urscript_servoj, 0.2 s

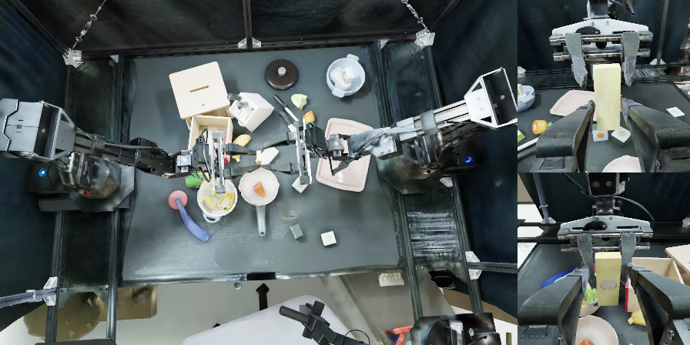R joints 3 -9 53 5 -41 -4, -20 -24 227, -2 100 -9, 100 2 1, 37. L joints -5 6 51 -7 -59 5, -19 -4 200, 1 -100 3, -100 -1 -2, 25. Camera -235 -3 981, 23 -1 -97, -6 -100 -1
servoj([0.0473, -0.1548, 0.9277, 0.0796, -0.7092, -0.0670]) # right
rq_move(97) # right
servoj([-0.0942, 0.1070, 0.8878, -0.1215, -1.0217, 0.0803]) # left
rq_move(150) # left

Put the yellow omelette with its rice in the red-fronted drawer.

servoj([0.0482, -0.1624, 0.9348, 0.0814, -0.7051, -0.0706]) # right
rq_move(92) # right
servoj([-0.0945, 0.0986, 0.8956, -0.1224, -1.0199, 0.0800]) # left
rq_move(255) # left
